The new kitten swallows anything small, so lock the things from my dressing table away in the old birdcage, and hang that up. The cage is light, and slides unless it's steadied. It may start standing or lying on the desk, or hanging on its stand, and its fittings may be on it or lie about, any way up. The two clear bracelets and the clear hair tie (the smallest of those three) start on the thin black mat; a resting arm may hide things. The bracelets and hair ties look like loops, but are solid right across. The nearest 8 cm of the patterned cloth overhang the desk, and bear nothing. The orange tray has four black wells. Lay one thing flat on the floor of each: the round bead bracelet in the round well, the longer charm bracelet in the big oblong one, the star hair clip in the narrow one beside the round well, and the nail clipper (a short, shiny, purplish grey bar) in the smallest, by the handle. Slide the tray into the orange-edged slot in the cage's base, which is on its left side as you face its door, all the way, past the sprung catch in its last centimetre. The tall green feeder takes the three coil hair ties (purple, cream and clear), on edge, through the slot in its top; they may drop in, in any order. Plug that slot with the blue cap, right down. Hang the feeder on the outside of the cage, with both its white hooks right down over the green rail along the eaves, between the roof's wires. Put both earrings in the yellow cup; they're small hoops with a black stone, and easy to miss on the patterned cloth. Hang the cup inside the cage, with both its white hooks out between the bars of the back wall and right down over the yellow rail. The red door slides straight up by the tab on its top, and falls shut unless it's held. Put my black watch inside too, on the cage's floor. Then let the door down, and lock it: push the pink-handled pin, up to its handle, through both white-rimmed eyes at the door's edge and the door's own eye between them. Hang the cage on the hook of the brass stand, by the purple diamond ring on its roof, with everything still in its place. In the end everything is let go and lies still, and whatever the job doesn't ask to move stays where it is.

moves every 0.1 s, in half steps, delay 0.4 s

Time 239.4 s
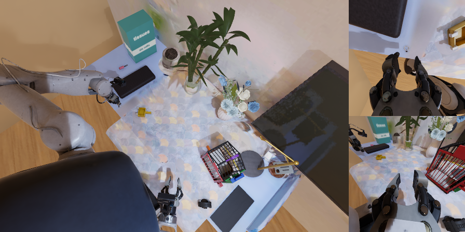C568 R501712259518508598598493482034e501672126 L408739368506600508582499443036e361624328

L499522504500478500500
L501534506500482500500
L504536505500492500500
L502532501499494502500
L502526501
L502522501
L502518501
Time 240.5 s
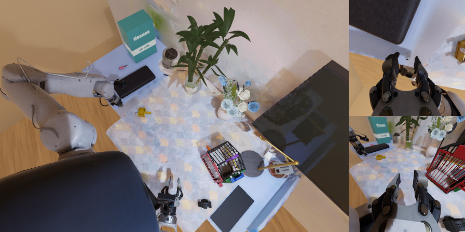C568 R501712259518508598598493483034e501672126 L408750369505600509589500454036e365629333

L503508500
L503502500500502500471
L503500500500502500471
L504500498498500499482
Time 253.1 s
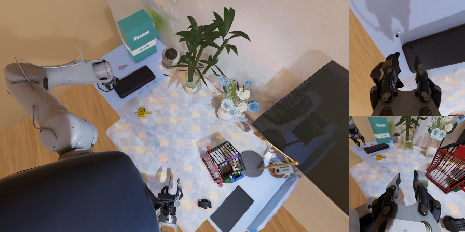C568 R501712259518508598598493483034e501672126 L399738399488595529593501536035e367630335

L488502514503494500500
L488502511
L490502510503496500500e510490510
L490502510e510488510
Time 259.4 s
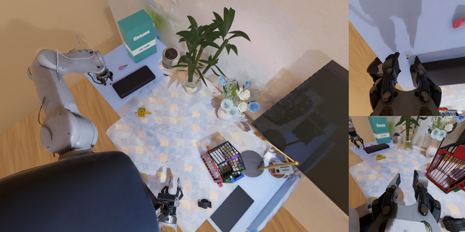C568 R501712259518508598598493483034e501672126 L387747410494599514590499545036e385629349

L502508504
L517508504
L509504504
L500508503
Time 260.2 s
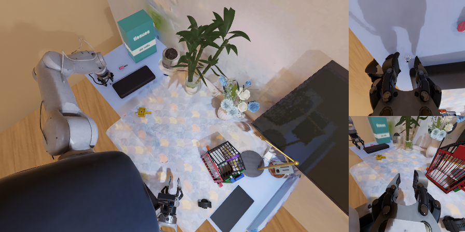C568 R501712259518508598598493483034e501672126 L387751411494599514589499546036e386633350

L502508501
L502508501
L500500500
L500500500
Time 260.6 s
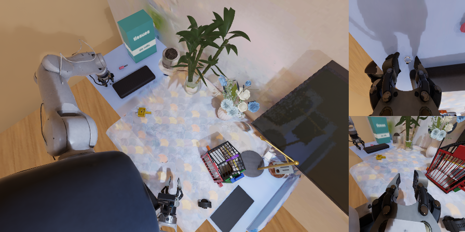C568 R501712259518508598598493483034e501672126 L387753411494599514589499546036e385636349

L500498500
hold
hold
hold
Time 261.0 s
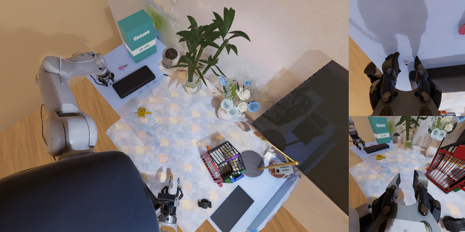C568 R501712259518508598598493483034e501672126 L387753412494599514589499546037e385638348

hold
L502500501502500501470
L500500500502500501470
L500500500500500500483
L500498503500500500493
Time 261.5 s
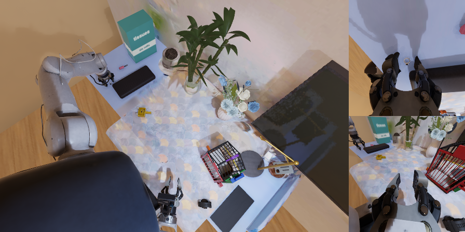C568 R501712259518508598598493483034e501672126 L387753412494599514589499546037e385638348

L500500500500500500493
L497502498500500500493
hold
hold
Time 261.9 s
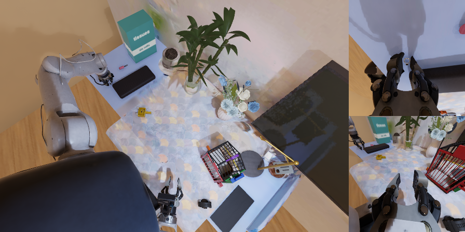C568 R501712259518508598598493483034e501672126 L387753412494599514589499546014e385637348

hold
hold
L494472505502502501490
L505466496
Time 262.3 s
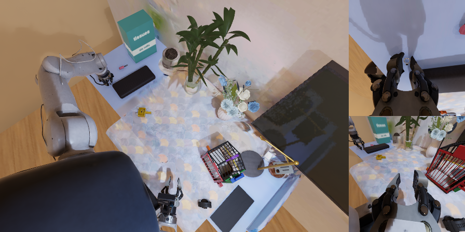C568 R501712259518508598598493483034e501672126 L387753412494599514589499546014e385636349

L514480476493508503490
L500476476494508505490
L489466502e433508463
L518462495507510497490e435496460
L545472468505526496490
L545484461501524496490
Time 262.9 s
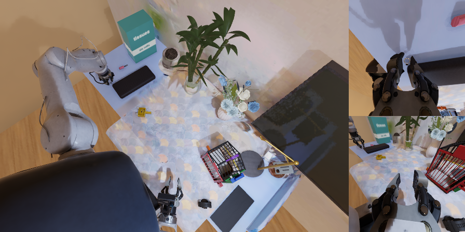C568 R501712259518508598598493483034e501672126 L389748410494599512590500544014e388629351

L539486462498524499490
L545486453499532502490
L538490463500524500490
L536492462498524499490
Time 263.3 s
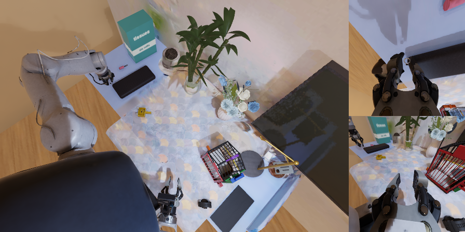C568 R501712259518508598598493483034e501672126 L393742406496599515595499531014e376629343

L543492457500532500490
L536494466498524499490
L534494465498524499490
L543494457500534500490
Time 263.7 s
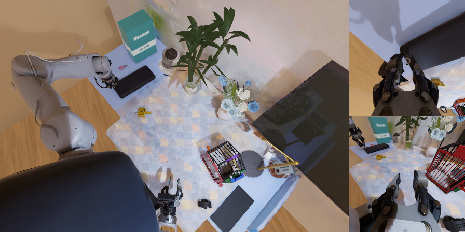C568 R501712259518508598598493483034e501672126 L400740398498599516599500512014e372626340

L534496465500524500490
L531498466500522500490
L539496459500532500490
L553496449498540499490
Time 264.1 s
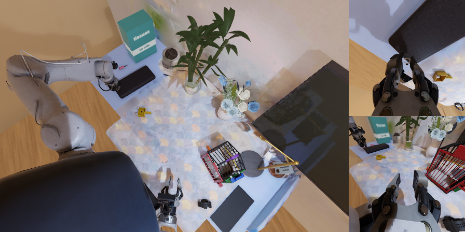C568 R501712259518508598598493483034e501672126 L407739392501599516600500494014e370625339

L551498448500540500490
L551500448499540502490
L553502449499540502490
L553502449500542500490
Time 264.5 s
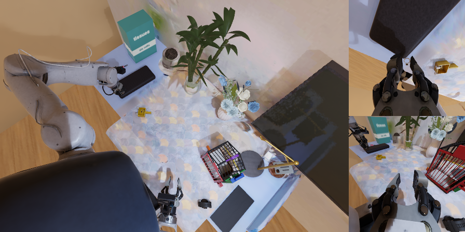C568 R501712259518508598598493483034e501672126 L415738384505599515596499472014e370623338

L552504446498542499490
L552506446497540500490
L554506447499540502490
L533502467500524500490
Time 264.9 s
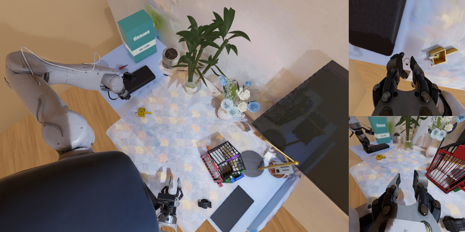C568 R501712259518508598598493483034e501672126 L426738374509599513582500442014e373622341

L528502471498520499490
L530504472500522500490
L533504467500522500490
L522504476500516500490
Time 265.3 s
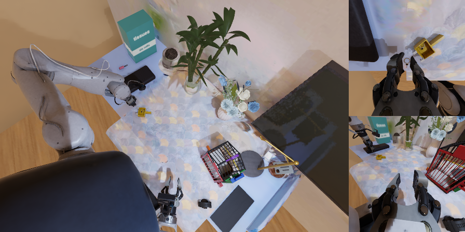C568 R501712259518508598598493483034e501672126 L435739365511599510566500425014e376622344

L517504483500512500490
L516504484500512500490
L514502483499510502490
L510502485499508502490
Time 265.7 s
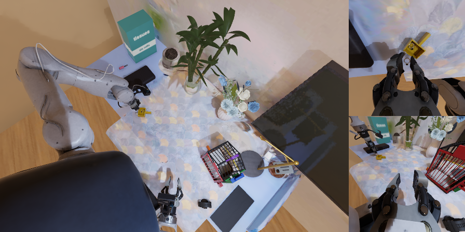C568 R501712259518508598598493483034e501672126 L441740360513599508554500416014e379623346

L512502489500508500490
L512502489500508500490
L511502488500508500490
L510502490500508500490
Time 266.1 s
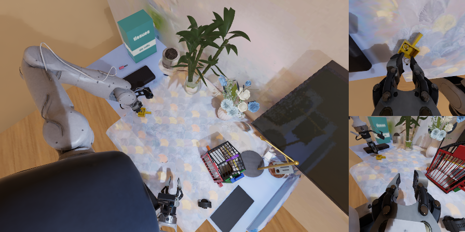C568 R501712259518508598598493483034e501672126 L443740357513599507549500413014e381624347

L505502493
L501500496
hold
hold
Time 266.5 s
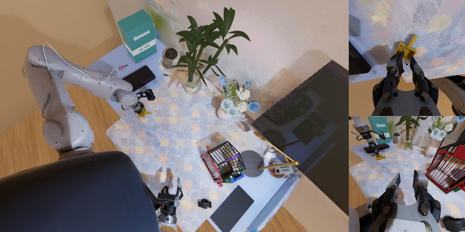C568 R501712259518508598598493483034e501672126 L446741356514599507544500410014e383624348

hold
hold
L500510500
L500520500
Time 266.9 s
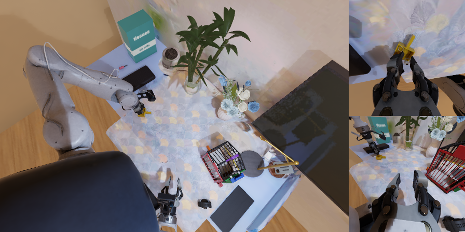C568 R501712259518508598598493483034e501672126 L446741355514599507543500410014e383624348

L498522499499498502490
L497514500
L499512502
L498514499
L498516499
L497516500
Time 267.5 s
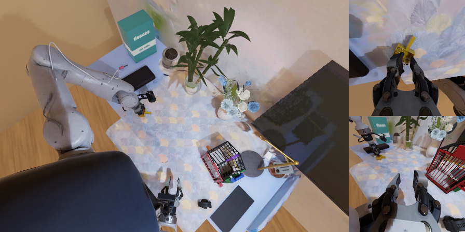C568 R501712259518508598598493483034e501672126 L446744355514599506544500410014e386625350

L497510500
L497506500500500500514
L499502502500500500508
L498502499500500500505
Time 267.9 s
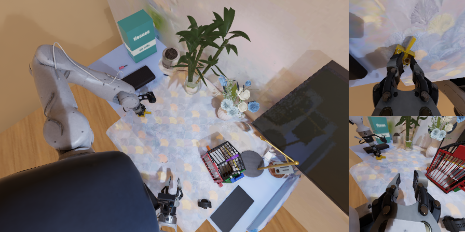C568 R501712259518508598598493483034e501672126 L447746355514599506544500410014e387626351

hold
hold
hold
hold
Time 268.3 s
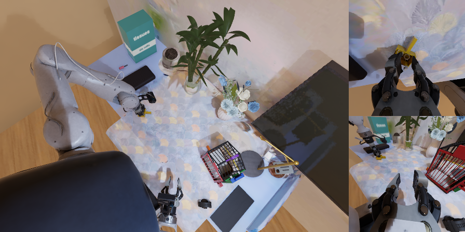C568 R501712259518508598598493483034e501672126 L446747355514599506544500410022e388626351

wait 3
L500468500500500500540
L499438502501502498540
L500448510504514488540
L493476510505524479522
L481494509505524479511
